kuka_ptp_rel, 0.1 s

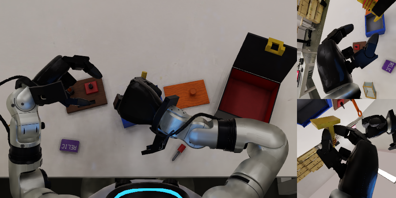R joints -50 -47 72 -34 -59 19 23, 272 13 113, 56 -3 -83, 18 98 9, 11, tips 6 77 128, 5 96 125, -40 44 61. L joints -15 34 8 -16 -1 28 -50, 287 117 158, -25 -83 -50, -93 34 -10, 54, tips -6 -55 133, -7 -117 135, -41 -42 56. Camera 0 -15 874, 34 0 -94, -2 -100 -1

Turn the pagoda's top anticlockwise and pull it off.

R: PTP_REL {A1 -0.89, A2 -1.55, A3 0.66, A4 0.38, A5 -0.97, A6 -3.20, A7 -3.17}
R: GRIP(0.0)
L: GRIP(50.0)
